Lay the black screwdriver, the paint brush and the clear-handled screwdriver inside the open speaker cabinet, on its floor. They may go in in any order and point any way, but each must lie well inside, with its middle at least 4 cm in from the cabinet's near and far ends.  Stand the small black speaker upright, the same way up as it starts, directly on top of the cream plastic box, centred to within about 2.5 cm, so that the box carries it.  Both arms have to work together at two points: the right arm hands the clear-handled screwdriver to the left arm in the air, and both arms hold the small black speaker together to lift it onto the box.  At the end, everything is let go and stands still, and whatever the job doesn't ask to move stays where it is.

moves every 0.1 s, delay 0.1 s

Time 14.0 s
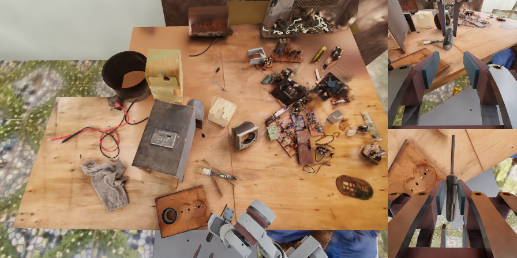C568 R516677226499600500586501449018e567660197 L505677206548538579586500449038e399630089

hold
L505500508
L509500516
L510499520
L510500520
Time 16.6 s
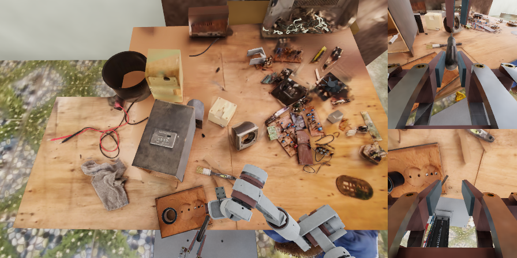C568 R517672242500600499597501525033e578650223 L495675218540536584591496458019e400632091

R504514528501470500505 L444500512502489497490
R505515529501470500506 L447503519503489498490e458512524
R505516529500470499500 L450506526504489498490e462517529
R505516528500470499500 L462505537506493497490
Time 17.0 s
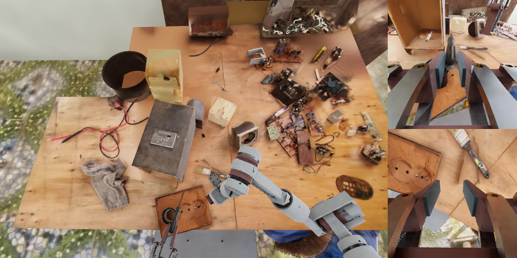C568 R518679254500600500575500566039e588645233 L472676227526531592597492475019e385637099

R505516528500470500500 L472505544506496497490
R504517529500471500500 L482504552506497497490
R504518529500471500500e509493508 L490504556506499497490e490534549
R504518522500477500500e504500501 L499506556503501498490e494533551
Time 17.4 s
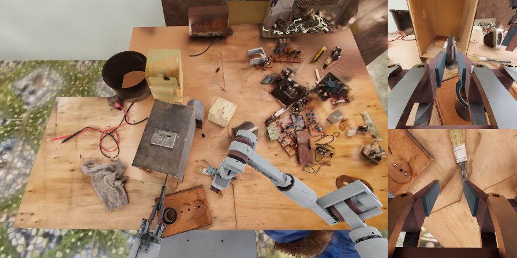C568 R519686266499600500536500593039e594641238 L464679247523522595597489479019e380647113

R502518515500484500500 L507508555500504500490
R501510508500492500500 L510509544496504501490
R502503502 L510509533494503502490
Re494506494 L509509523494502502490e504515529
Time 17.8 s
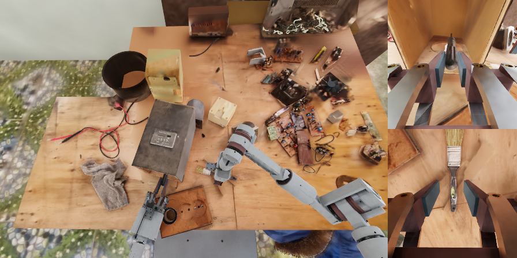C568 R520691270500600500524500597039e595641238 L467686266527530592596490474019e382658131

Re493506493 L510509517494502502490e496512532
R498500498 L509509513495503502490
R499499500 L508509511495503502490
L506511508496502502490
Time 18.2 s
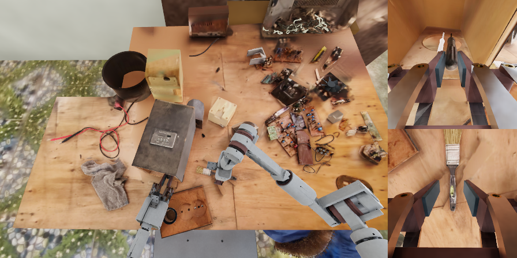C568 R520691270500600500524500597039e595642237 L471690271529537588596491472019e383662139

L505510506
Re494505494 L502506503
Re495504495 Le497501505
R499500498 Le497500505
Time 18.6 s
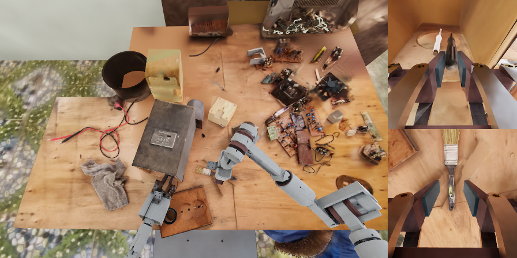C568 R520691270500600500524500597039e594643236 L472691272530538588595491471019e382663143

hold
hold
hold
R500510500 L500500499499500500514
R500520499500501500500 L500500500499500500511
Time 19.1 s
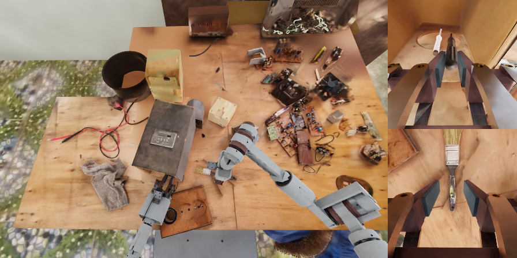C568 R520692270499600500524500597039e594644235 L472691272530538587595491471019e382663144

R500523498 L500500500500500500509
R500523498 L500499500
R501519499500501499492 L496491495502498499500
R501514499500501499492 L494481491505497498500
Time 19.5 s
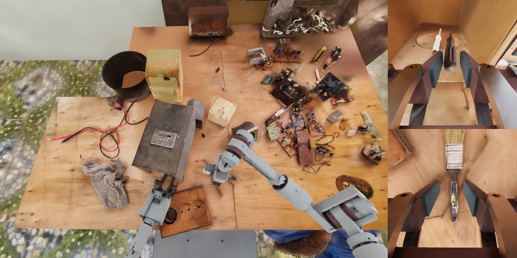C568 R519701270499600500525500597035e594647232 L471689272529536589596491472027e382662141

R500507499500500500464e498506493 L492479487507496498500e499492478
R500502499500500500469e498504495 L491477485508496498500e499491477
R500501499500500500482 L492478480508496498500
R500501500500500500485 L492479475508496498500
